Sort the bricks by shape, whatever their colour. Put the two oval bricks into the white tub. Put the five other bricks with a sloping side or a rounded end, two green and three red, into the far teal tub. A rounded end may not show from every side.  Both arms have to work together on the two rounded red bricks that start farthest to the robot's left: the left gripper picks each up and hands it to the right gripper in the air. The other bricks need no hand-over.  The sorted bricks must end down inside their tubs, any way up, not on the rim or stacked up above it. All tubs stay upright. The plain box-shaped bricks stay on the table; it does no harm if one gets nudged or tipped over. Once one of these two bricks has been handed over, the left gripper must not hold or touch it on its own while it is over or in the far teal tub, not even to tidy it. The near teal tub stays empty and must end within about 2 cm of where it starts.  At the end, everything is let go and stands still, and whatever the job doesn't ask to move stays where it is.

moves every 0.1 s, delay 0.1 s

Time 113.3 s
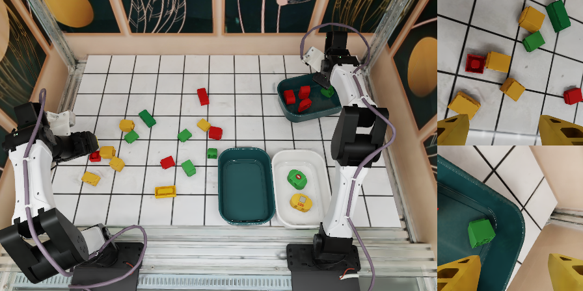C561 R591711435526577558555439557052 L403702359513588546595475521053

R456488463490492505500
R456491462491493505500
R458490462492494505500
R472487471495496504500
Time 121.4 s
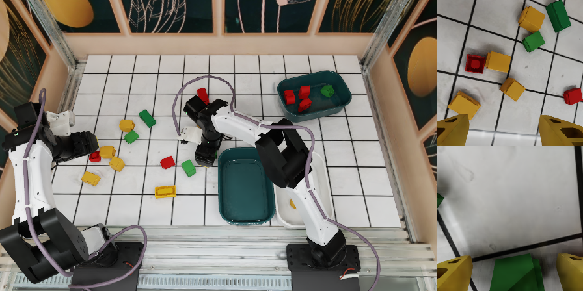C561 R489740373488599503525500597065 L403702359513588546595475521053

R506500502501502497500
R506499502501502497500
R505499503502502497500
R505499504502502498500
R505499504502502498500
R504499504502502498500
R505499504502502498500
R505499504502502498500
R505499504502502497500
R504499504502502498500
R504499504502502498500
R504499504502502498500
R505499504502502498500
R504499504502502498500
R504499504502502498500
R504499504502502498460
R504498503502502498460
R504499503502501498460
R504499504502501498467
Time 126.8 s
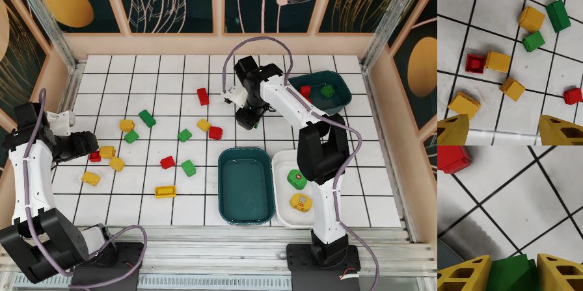C561 R524718393495599516559490580034 L403702359513588546595475521053

R545475532513510499490
R545476533513510498490
R545477533512510498490
R545480534512510498490
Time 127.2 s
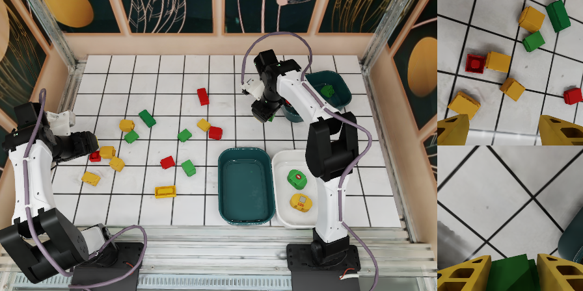C561 R536717399498598520567487573034 L403702359513588546595475521053

R544484536511510497490
R543487538511509497490
R543488539511510497490
R545491537510510496490
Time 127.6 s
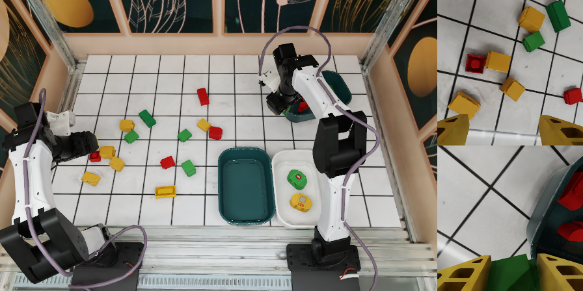C561 R550716406501597524575483564034 L403702359513588546595475521053

R547490536509511496490
R548488536510512496490
R549487535510513496490
R550488533510513496490
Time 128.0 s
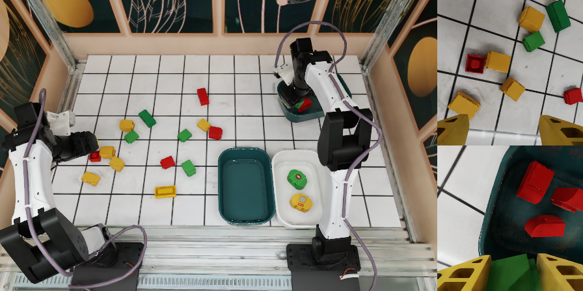C561 R562717413505596527581480555034 L403702359513588546595475521053

R551489532509513496490
R552491530508514496490
R551491528507514496490
R550497527507515496490
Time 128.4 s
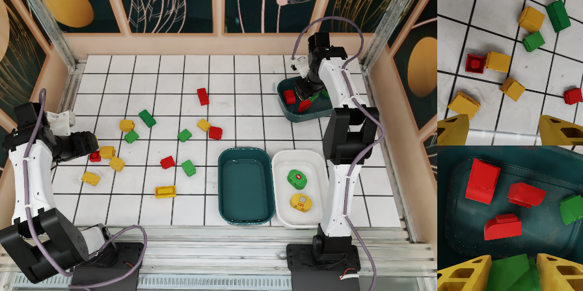C561 R575717421510595531586477545034 L403702359513588546595475521053

R548502525506515496490
R539503519505513496490
R528513514505512497490
R520518511506511497490
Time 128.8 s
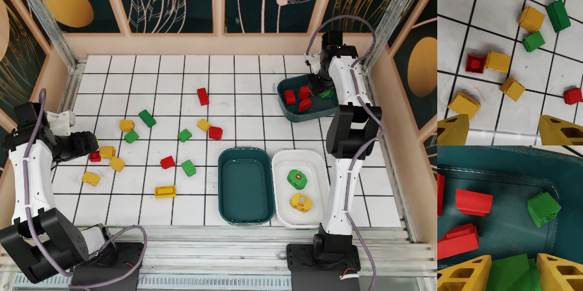C561 R586720426514594531591475534034 L403702359513588546595475521053

R515521511507511498490
R515516511507509497490
R514509513508508497490
R514506514507506497490
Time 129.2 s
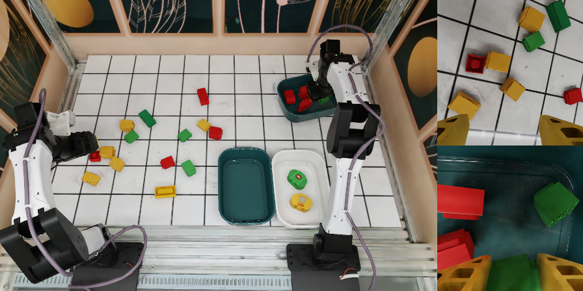C561 R587729425515594530593476528034 L403702359513588546595475521053

R513507511506505497490
R513508509505505497490
R513509507504505497490
R513505508504504497490
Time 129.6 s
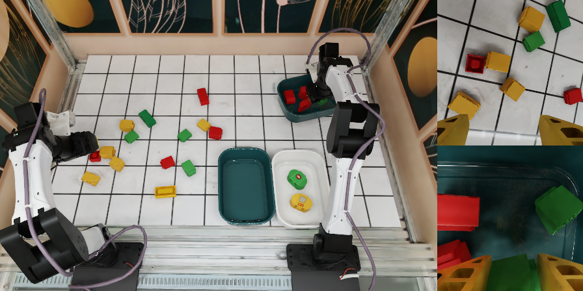C561 R587732426516594531593476526034 L403702359513588546595475521053

R513501508504504497490
R512501507504504497490
R510502504502503497516
R507503502501503498516
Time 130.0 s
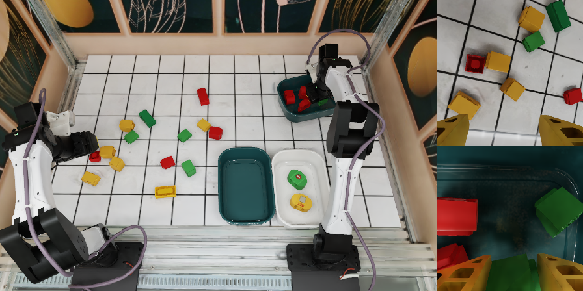C561 R587733427516593532593475525034 L403702359513588546595475521053

R505503500500502498515
R502504499
R503504499
R505503500
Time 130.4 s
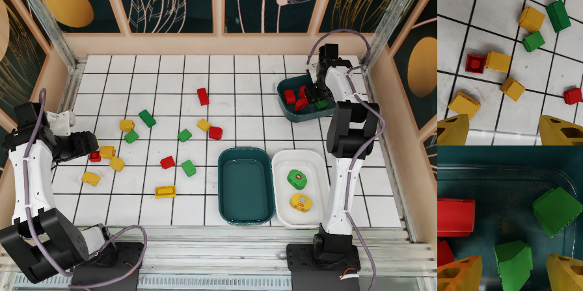C561 R588733427517593532593474525049 L403702359513588546595475521053

R506502500
R506502500
R506502500
R506502501
R506501501
R506501501
R506501501
R506501501
R506501501
R505501501
R504501501
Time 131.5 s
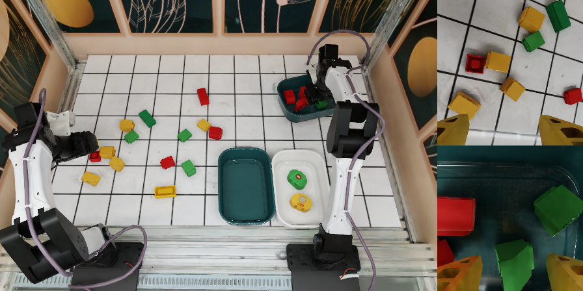C561 R588733427517593532594475525049 L403702359513588546595475521053

R503501501
R503501501
R503501501
R503501501
R502501501
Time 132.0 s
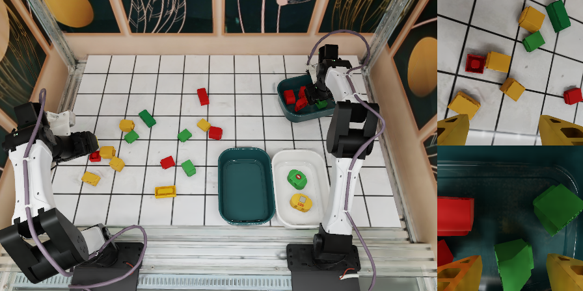C561 R588733427518593532594474524049 L403702359513588546595475521053

R502501501
R501500502
R500500502
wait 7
R499482499
R498463496502499501500
R496447494
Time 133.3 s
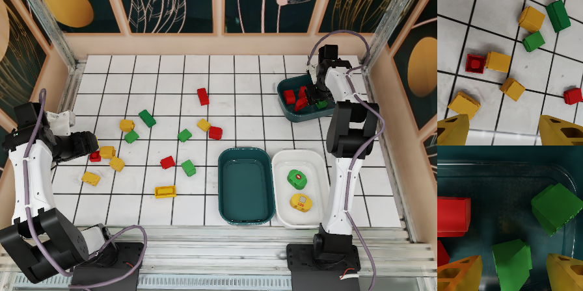C561 R589733427519593532593473524049 L403702359513588546595475521053

R494434492
R494421491503499500500
R495416488504500500500
R496433486
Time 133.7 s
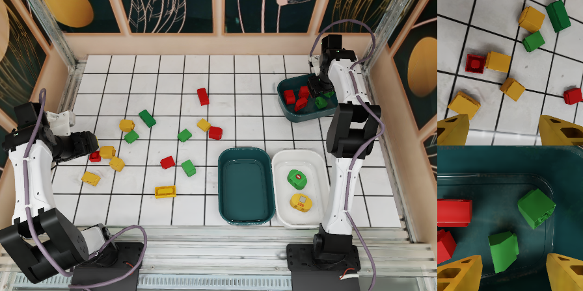C561 R589722428519593533593473523049 L403702359513588546595475521053

R496452484
R496469484499499500500
R497476487
R497478491501500500500
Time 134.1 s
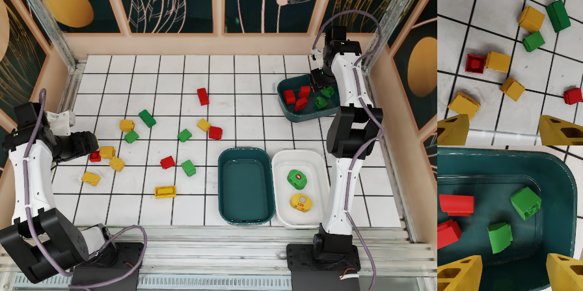C561 R588715426518593532594474523049 L403702359513588546595475521053

R498480493501500500500
R498483493
R498483493500500500500
R498483493
R498483493
R498482495
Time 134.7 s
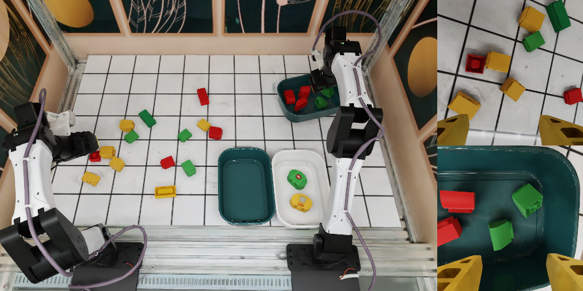C561 R588716425518593531594474523049 L403702359513588546595475521053

R498482495
R498482495
R498484495
R498484495
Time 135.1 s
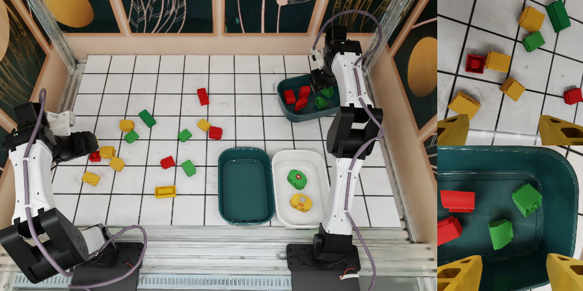C561 R588715425518593531594474523049 L403702359513588546595475521053

R498484495
R498484495
R498484495
R498484495
R498485496
R498486497
R499488498
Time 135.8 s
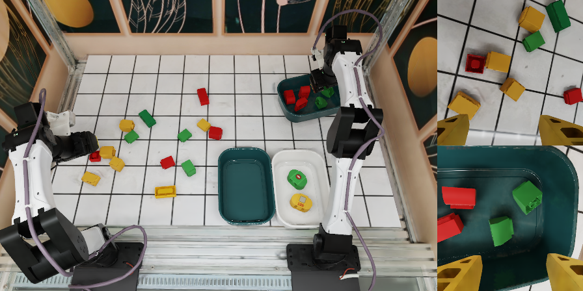C561 R588714424518594530594474523049 L403702359513588546595475521053

R499487499
R499487500
R499487500
R499487500
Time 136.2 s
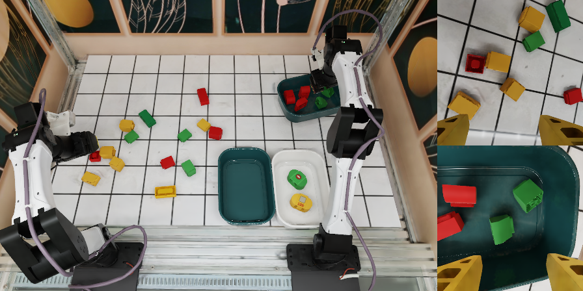C561 R588714424518594529594475523049 L403702359513588546595475521053

R499489500
R498489500
R499489500
R499489500
R499489500
R499489500
R499489500
R499489499
R499489500
R499490500
R499491500
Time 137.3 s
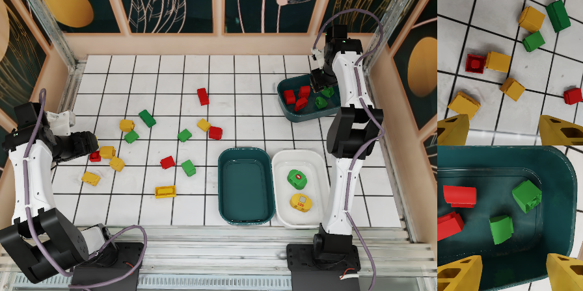C561 R588714424518594530594474523050 L403702359513588546595475521053

R499491500
R499491500
R499491500
R499492500
R499492500
R499492500
R500492500
R500492500
R500492500
R500494500
R500495500
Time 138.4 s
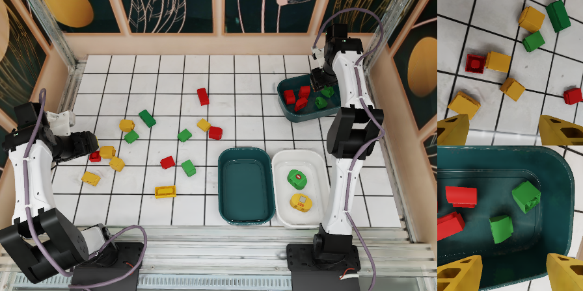C561 R588713424518594530594474523050 L403702359513588546595475521053

R500496500
R500495500
R500496500
R500496500
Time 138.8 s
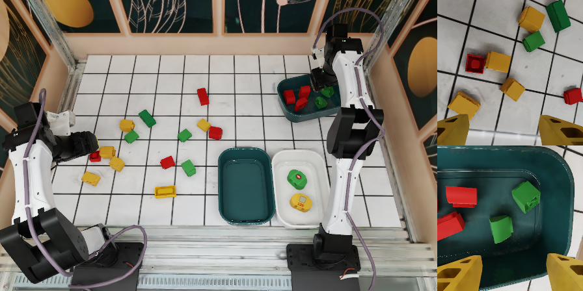C561 R588712424518593530594474523050 L403702359513588546595475521053

R500496500
R500496500
R500496500
R500496500
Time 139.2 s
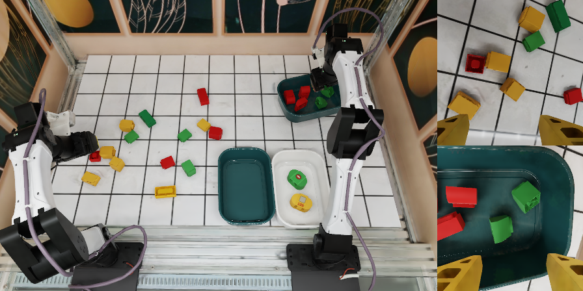C561 R588712424518593531594474523050 L403702359513588546595475521053

R500496500
R500496500
R500496500
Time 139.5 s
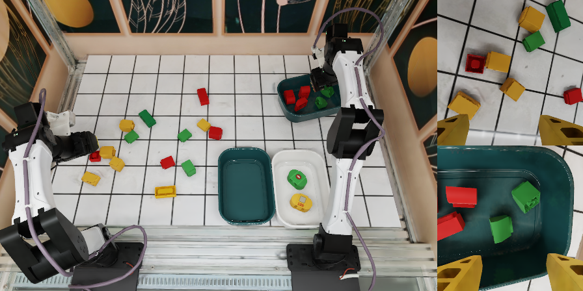C561 R588712424518593531594474523050 L403702359513588546595475521053

done
